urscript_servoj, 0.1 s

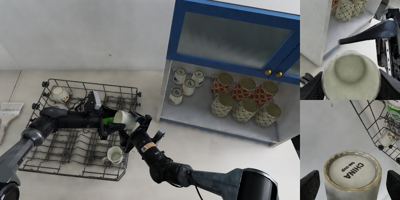R joints 61 98 -46 46 -42 105, 314 35 222, 84 49 -22, -49 53 -69, 82. L joints -7 96 -57 -77 64 96, 313 62 240, 15 -90 -41, -91 -29 29, 61. Camera 11 -2 871, 52 -7 -85, -6 -100 4
servoj([1.0691, 1.7174, -0.7953, 0.8050, -0.7379, 1.8371]) # right
rq_move(46) # right
servoj([-0.1233, 1.6716, -0.9957, -1.3431, 1.1100, 1.6773]) # left
rq_move(100) # left

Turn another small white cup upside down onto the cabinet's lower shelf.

servoj([1.0685, 1.7194, -0.8003, 0.8002, -0.7429, 1.8435]) # right
rq_move(56) # right
rq_move(150) # left
